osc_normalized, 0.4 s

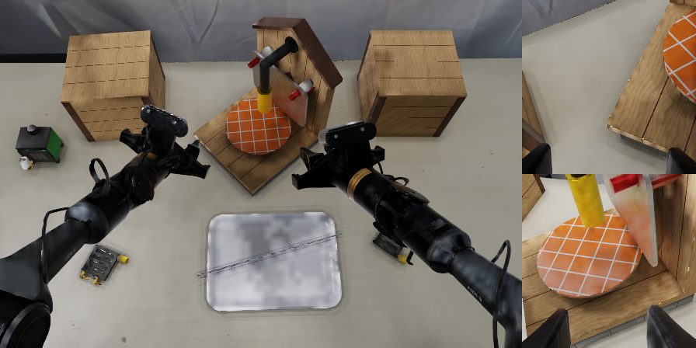R 379 -88 192, 74 41 -52, 40 -90 -14, 40. L 433 165 144, 76 -19 -62, -38 -91 -18, 57. Camera 4 6 852, 45 0 -89, 0 -100 -1

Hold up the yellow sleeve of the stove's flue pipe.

[0.174, 0.146, 0.129, -0.102, 0.038, -0.403, 0.03, -0.069, 0.559, -0.114, 0.136, -0.176, 0.235, -0.68]
